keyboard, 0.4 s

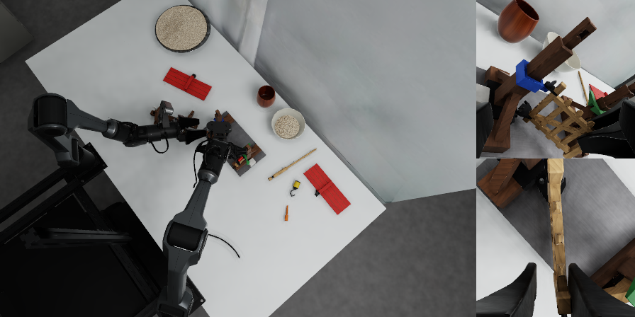R -52 1040 307, 2 96 29, 100 0 -6, 25. L -138 1001 376, 94 26 20, 33 -68 -65, 99. Camera 1132, 0 97 26, 100 0 0

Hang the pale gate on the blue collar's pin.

R> a1 r3 s1
